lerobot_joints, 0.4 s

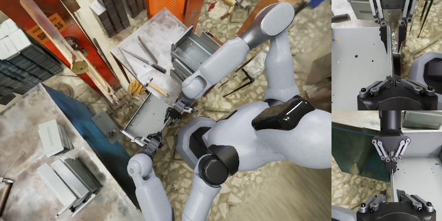R joints -120 -80 95 112 96 -22 -17, 265 227 181, -11 62 -77, 96 28 8, 23. L joints 147 -29 -115 -132 -34 22 66, 253 278 148, 22 -52 -83, -96 -28 -8, 3. Camera 206 278 1048, 14 -11 -98, -62 -78 0
{"right_j1.pos": -120.3, "right_j2.pos": -80.0, "right_j3.pos": 94.8, "right_j4.pos": 112.1, "right_j5.pos": 95.9, "right_j6.pos": -21.6, "right_j7.pos": -17.0, "right_grip.pos": 26, "left_j1.pos": 147.4, "left_j2.pos": -28.8, "left_j3.pos": -115.1, "left_j4.pos": -132.3, "left_j5.pos": -33.8, "left_j6.pos": 22.0, "left_j7.pos": 65.9, "left_grip.pos": 3}

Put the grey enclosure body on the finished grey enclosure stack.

{"right_j1.pos": -125.9, "right_j2.pos": -81.1, "right_j3.pos": 94.6, "right_j4.pos": 111.2, "right_j5.pos": 92.3, "right_j6.pos": -22.2, "right_j7.pos": -14.6, "right_grip.pos": 0, "left_j1.pos": 147.4, "left_j2.pos": -28.8, "left_j3.pos": -115.1, "left_j4.pos": -132.3, "left_j5.pos": -33.8, "left_j6.pos": 22.0, "left_j7.pos": 65.9, "left_grip.pos": 0}
